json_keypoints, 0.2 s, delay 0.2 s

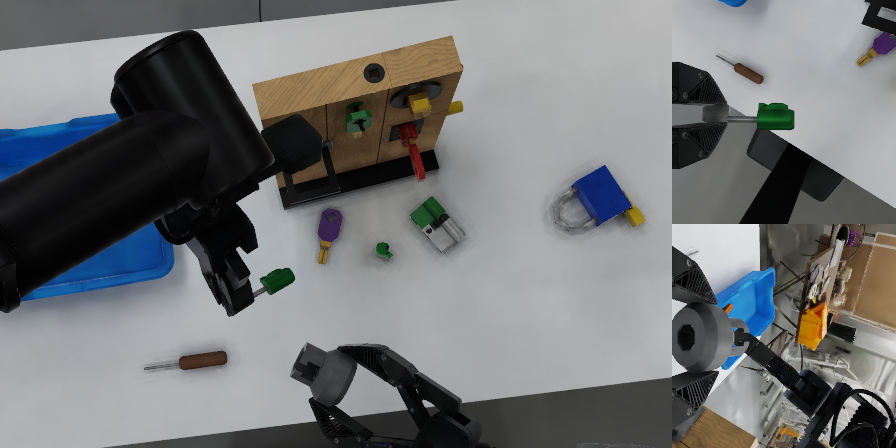R 269 38 286, 65 73 -23, 75 -56 36, 60. L 368 141 243, -41 1 -91, -78 -51 35, 16. Camera 233 38 1178, 22 -2 -98, -11 -99 0
{"right": {"points": [190.7, -49.4, 313.2, 238.7, 59.9, 271.2, 298.5, 15.4, 299.9]}, "left": {"points": [418.0, 139.9, 352.0, 354.4, 131.8, 249.0, 382.5, 150.3, 236.5]}}

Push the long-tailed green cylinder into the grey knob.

{"right": {"points": [206.2, -58.6, 331.3, 262.7, 40.6, 289.7, 290.4, 26.9, 312.3]}, "left": {"points": [413.7, 146.7, 379.9, 347.4, 150.6, 279.5, 364.5, 155.6, 270.4]}}
